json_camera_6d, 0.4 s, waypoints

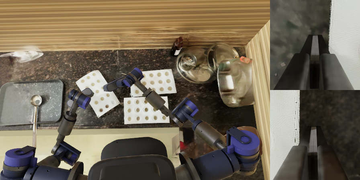R -172 -37 1398, -43 2 90, 81 -44 39, 0. L -331 70 1366, -2 15 99, 81 -57 11, 0. Camera 1323, -1 -34 -94
{"right": {"position": [-0.172, -0.037, 1.398], "rotation": [-0.399, -0.900, -0.176, 0.809, -0.436, 0.395], "gripper": 0.000}, "left": {"position": [-0.331, 0.070, 1.366], "rotation": [-0.580, -0.807, 0.111, 0.814, -0.570, 0.108], "gripper": 0.000}}

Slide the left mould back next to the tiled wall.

{"right": {"position": [-0.171, -0.045, 1.391], "rotation": [-0.384, -0.907, -0.172, 0.819, -0.421, 0.389], "gripper": 0.000}, "left": {"position": [-0.329, 0.055, 1.361], "rotation": [-0.563, -0.818, 0.120, 0.826, -0.555, 0.096], "gripper": 0.000}}
